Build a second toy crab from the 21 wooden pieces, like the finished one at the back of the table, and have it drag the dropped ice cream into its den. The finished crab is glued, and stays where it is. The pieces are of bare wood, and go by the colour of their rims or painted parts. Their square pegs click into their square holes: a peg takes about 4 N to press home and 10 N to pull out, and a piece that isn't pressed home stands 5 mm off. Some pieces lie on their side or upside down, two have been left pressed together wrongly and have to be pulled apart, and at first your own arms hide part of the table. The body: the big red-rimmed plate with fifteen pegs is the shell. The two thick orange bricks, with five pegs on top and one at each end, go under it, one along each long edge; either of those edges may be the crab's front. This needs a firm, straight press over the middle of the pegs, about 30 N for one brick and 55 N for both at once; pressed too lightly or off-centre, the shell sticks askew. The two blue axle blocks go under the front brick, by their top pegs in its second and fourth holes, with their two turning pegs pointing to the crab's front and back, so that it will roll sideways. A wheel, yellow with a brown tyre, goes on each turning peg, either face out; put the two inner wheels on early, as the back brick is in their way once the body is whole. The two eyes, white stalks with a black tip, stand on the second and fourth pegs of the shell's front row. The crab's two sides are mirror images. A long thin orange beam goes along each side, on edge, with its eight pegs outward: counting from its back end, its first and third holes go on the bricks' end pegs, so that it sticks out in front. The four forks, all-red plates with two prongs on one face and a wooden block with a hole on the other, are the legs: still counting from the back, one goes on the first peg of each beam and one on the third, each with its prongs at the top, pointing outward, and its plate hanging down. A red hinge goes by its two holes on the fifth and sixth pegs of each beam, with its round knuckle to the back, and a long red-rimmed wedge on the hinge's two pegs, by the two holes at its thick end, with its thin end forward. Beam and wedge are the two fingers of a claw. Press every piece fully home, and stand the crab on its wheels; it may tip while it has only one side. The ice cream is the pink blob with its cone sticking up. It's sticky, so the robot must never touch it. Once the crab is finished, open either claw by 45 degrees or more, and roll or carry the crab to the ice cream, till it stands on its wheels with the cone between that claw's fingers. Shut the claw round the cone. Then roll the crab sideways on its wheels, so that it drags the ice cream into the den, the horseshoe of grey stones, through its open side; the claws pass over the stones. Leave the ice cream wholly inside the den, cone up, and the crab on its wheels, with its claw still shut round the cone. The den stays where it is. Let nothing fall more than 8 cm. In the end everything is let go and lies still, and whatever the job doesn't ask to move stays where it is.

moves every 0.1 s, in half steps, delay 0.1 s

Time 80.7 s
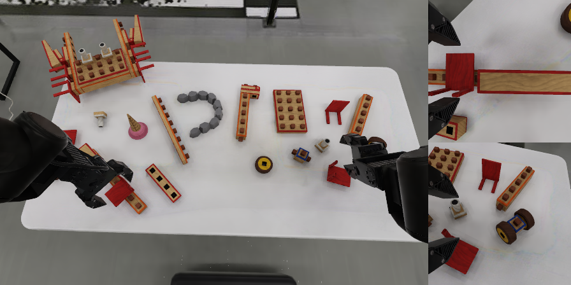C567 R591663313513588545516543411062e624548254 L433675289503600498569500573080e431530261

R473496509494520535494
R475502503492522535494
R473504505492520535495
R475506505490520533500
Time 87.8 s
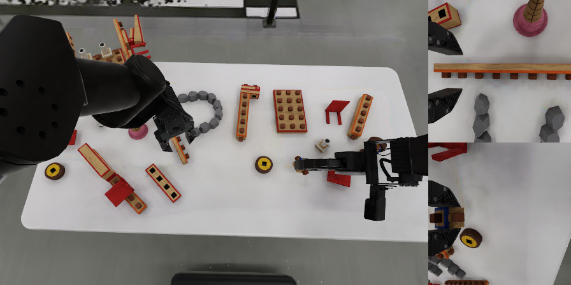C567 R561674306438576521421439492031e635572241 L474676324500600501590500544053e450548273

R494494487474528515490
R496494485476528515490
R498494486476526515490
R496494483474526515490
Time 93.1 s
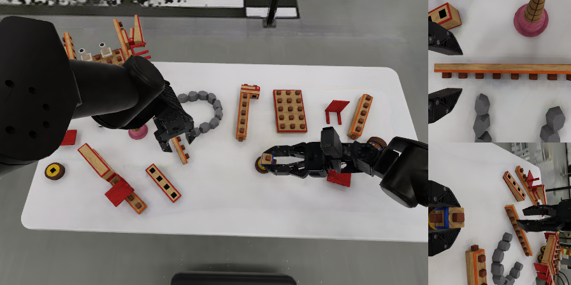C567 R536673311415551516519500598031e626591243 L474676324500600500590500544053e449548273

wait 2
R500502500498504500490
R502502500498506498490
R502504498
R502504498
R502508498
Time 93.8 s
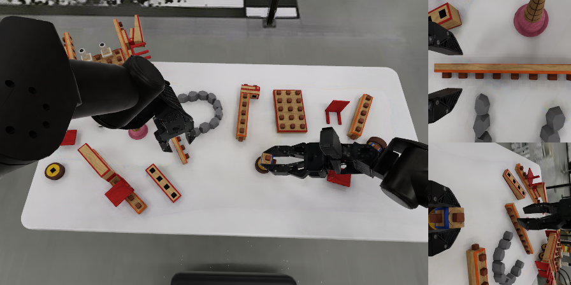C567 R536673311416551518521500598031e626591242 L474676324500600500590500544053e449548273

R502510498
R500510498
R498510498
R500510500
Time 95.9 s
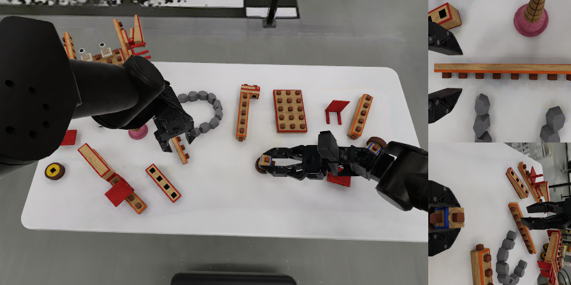C567 R536677311416551519521500598031e624593243 L474676324500600500590500544053e449548273

R502508496496500498490
R498498502500500498490
R498498502500500498515
R500500500500500500515
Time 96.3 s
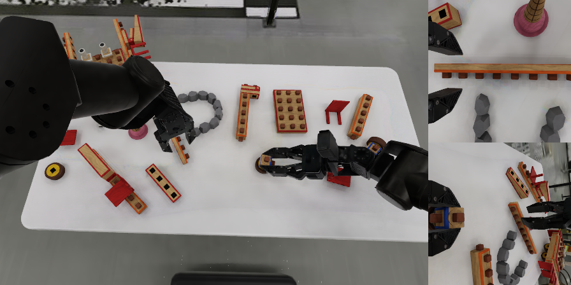C567 R536677311416551518521500598031e624593243 L474676324500600500590500544053e449548273

R500500500500500500514
R500500500500500500506
hold
hold
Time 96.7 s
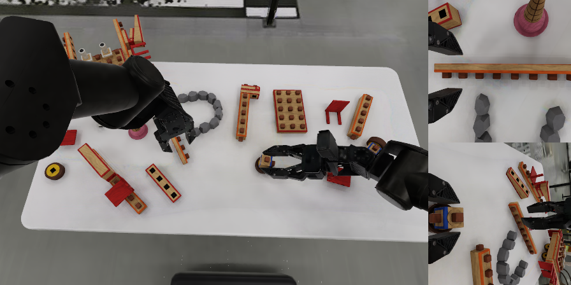C567 R536677311416552518521500598045e625592243 L474676324500600500590500544053e449548273

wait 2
R529482494
R556464487
R545474496
R510490499
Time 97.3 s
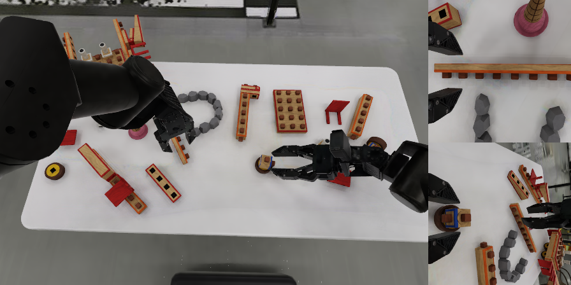C567 R542673310417552518522500598045e628590240 L474676324500600500590500544053e449548273

R494496497
R496498498
hold
hold
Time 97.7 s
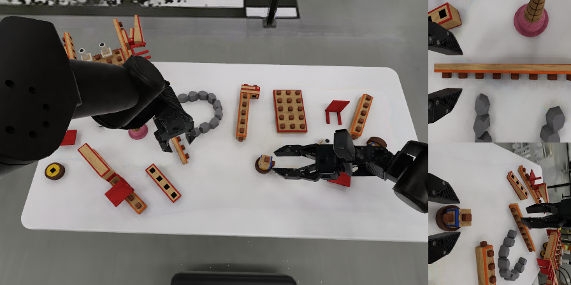C567 R543673310416552518521500598045e629589240 L474676324500600500590500544053e449549273

hold
L500516502
L500528502
L500532498
L502524500
L502520502
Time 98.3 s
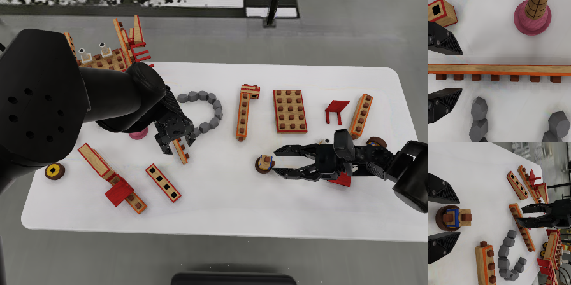C567 R543672310416552518521500598045e629589240 L473680324500600500590500544053e450552274

L504514502
L504512500
L504512502
L502514502
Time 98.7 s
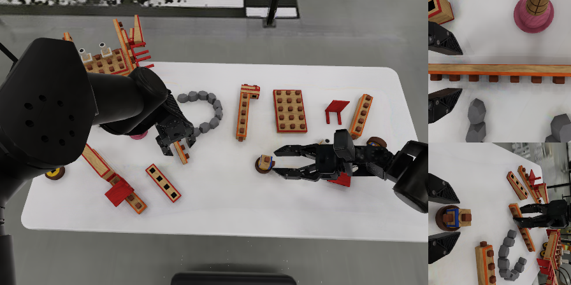C567 R543672310416552518521500598045e629589240 L473683324500600500590500544053e450555274

L504514500
L504508500500500500460
L504502502500500500460
L501498504500500500460
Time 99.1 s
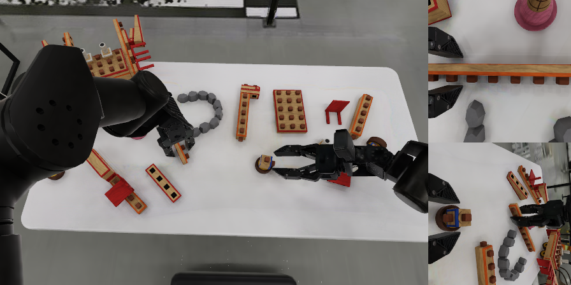C567 R543672310416552518521500598045e629589240 L474686324500600500590500544035e451557274

L502498500500500500474
L502498500500500500474
L502498500500500500474
hold
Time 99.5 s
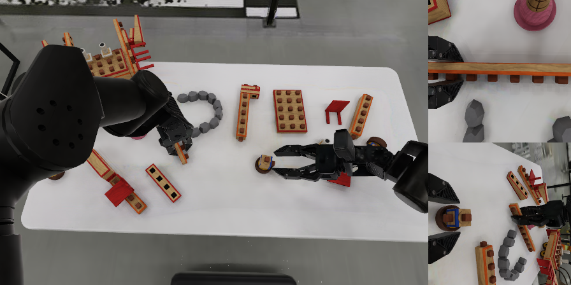C567 R543672310416552518521500598045e630588240 L474686324500600500590500544027e451556274

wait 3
R496468503492504501500 L517476496507502495490
R491436505482508500500 L534456488511504489490
R486438512480510498500 L547456480516506486490
R482458516478510499500 L556470473520508482490
R484478512478508499500 L554480469518508484490
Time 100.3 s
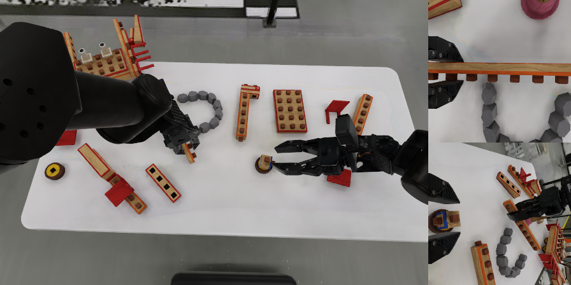C567 R541665310418555516528513595045e632583240 L482679322508599510590488541027e449547273

R484478512478510497500 L554486469518506484490e509464495
R482476514476512497500 L562490470520506482490e518472498
R482476512480508499500 L550494468518508488490
R482478514480508499500 L550496468518508486490
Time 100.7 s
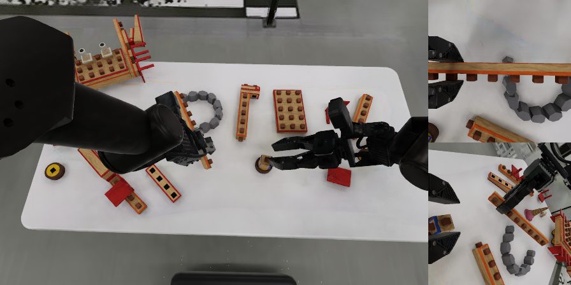C567 R538661311420558512535530589045e630580244 L494676317521595524590472534027e449540272

R484480514474512497500 L560494469522508483490
R486478516478510497500 L559498467518506486490e524506505
R486476516480510498505e484498518 L559502461516506486490e533514508
R486480514476512497505e479500520 L563498466522508485490
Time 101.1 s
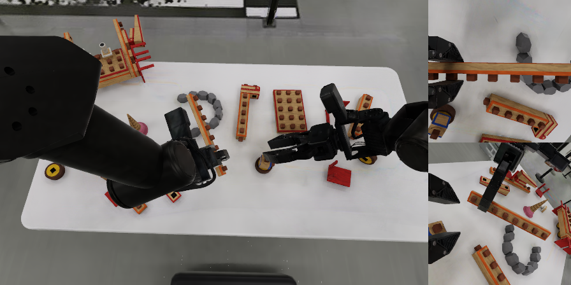C567 R535658313421561507542544580045e627578248 L505674313532587537587458524027e452541272

R482478514480510499500 L553502464518506486490
R484482514480510499500 L555502463516506486490
R484486514480510498500 L554498472518506486490
R484486512484508498500 L550500468514506488490e533540508
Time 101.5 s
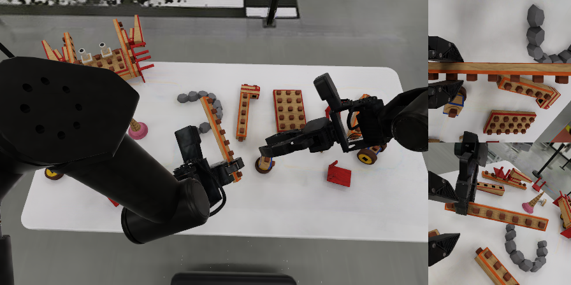C567 R532655314422563502548556568049e623578252 L516673308542577548583446514027e456548274

R489488511488506499500 L539502475511504491490e532532506
R487498510490504499500 L533502482509504493490
R481504508494504499500 L526502483507502493490
R481506504 L522500487507502495490
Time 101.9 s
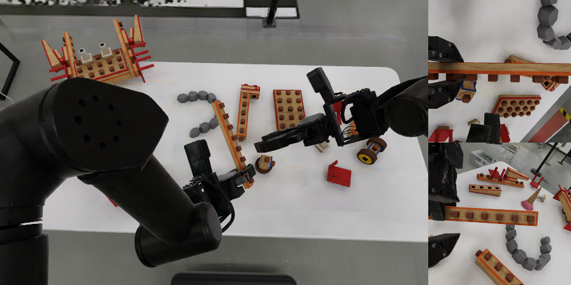C567 R529655316423564500551561560049e619577256 L524672304548570553580440507027e461554275

R486506502496502500500 L520500486504502497490
R488506502 L517500490504502497490
R487506504498502500500 L517500490505502495490
R487506504496502500500 L515500490505502495490
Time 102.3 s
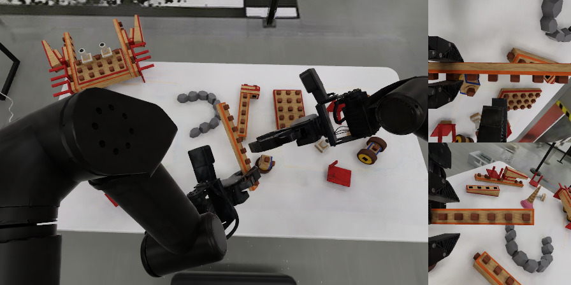C567 R526656316423564499552563558049e616578257 L527672303550566556578438503027e463558275

R488504502 L513500492504502497490e516514500
R494500503 L509500493e514506500
L504502497
hold
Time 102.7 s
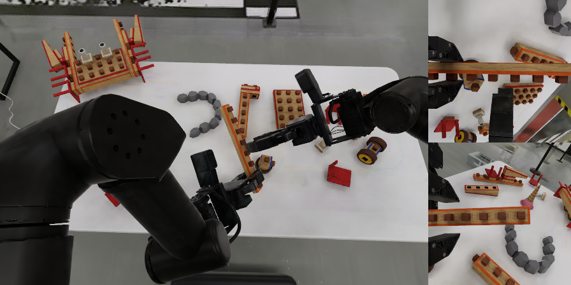C567 R524657316423564498552564557049e614579258 L529672301552564556577436501027e464560275

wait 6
R490508497500502498500
R481516494501504494500
R481512490
R483510494
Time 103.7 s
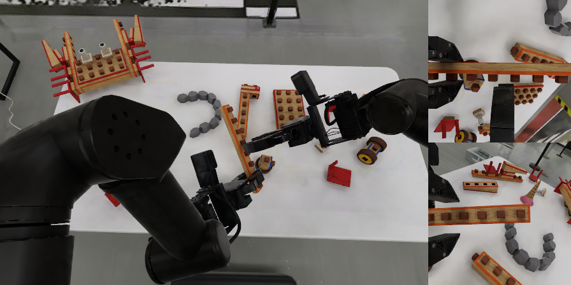C567 R523659316425566500555562556049e613580258 L529672301552564556577436501027e464560275

R486512500
R486514498
R490514499
R492514499
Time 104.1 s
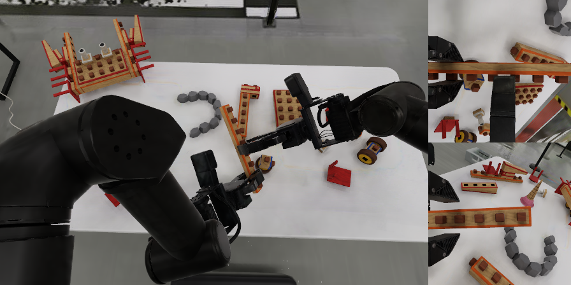C567 R519660316425566500555562556049e612581259 L529672301552564556577436501027e464560275

R494512497
R494512497
R492512497
R494510497500500498460
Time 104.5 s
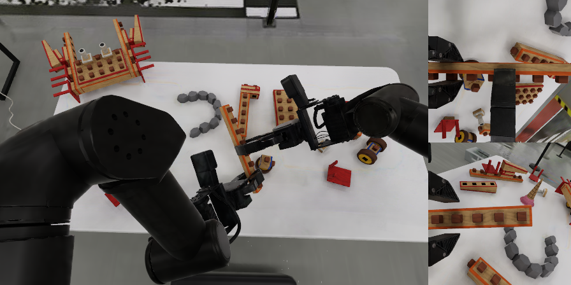C567 R518662316425566500555562556049e610582259 L529672301552564556577436501027e464560275

R500508498500500498460
R502504498500500500460
R500502496500500500469
R500502496500500500469
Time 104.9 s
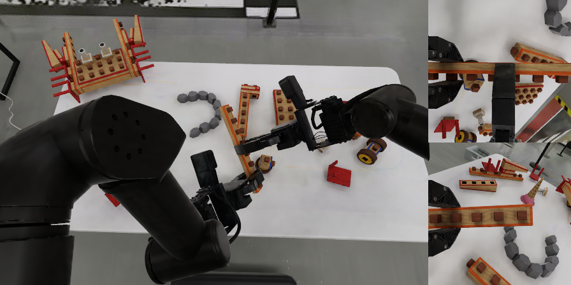C567 R517662316425566501555561556032e610582259 L529672301552564556577436501027e464560275

R500504496500500500469
R500502496
hold
hold
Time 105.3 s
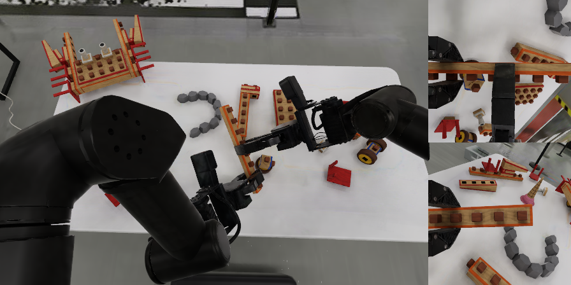C567 R517662316425566501555561556032e610582259 L529672301552564556577436501027e464560275

hold
L500498502500500500521
L500498502500500500521
L500498502500500500519
R499498506 L500500500500500500508
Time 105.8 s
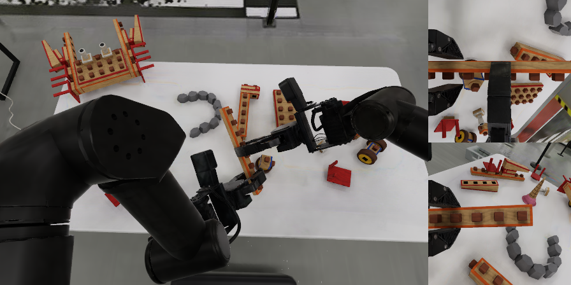C567 R517663315425567500555562556032e610583259 L529672301552564556577436501042e464560275

R499498506
R500498504
hold
hold
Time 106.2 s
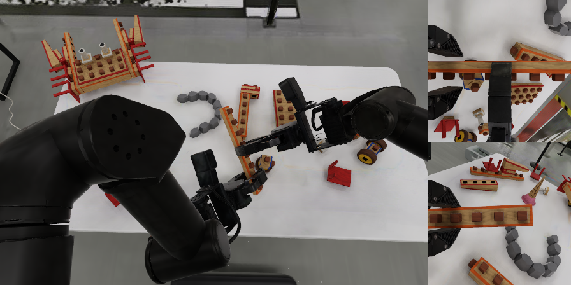C567 R518663315425567501555562556032e610583259 L529672301552564556577436501047e464560275

L484482482
L470462466
L463454455
L461454455
L475474471
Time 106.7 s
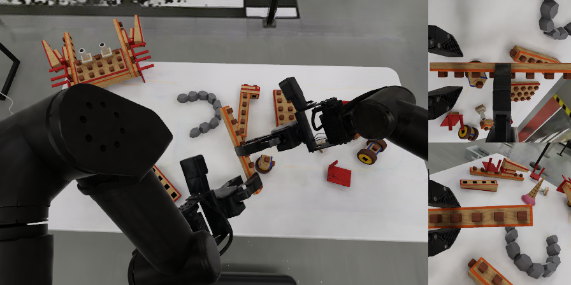C567 R518663315425566501555562556032e610583259 L523665296552564557577436501047e460556275

L492492487
hold
hold
hold
